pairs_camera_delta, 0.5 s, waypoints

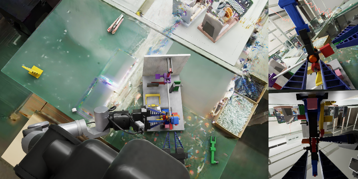R 168 200 967, -4 -96 26, -100 3 -1, 28. L 135 130 980, 100 -3 1, 3 96 29, 31. Camera 1130, 0 -28 -96

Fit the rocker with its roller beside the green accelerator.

R: rotation rx=+0.0 ry=+0.0 rz=+0.1 grip=+1 | L: position x=-29 y=+0 z=-1 rotation rx=+0.1 ry=+0.0 rz=+0.0 grip=+1
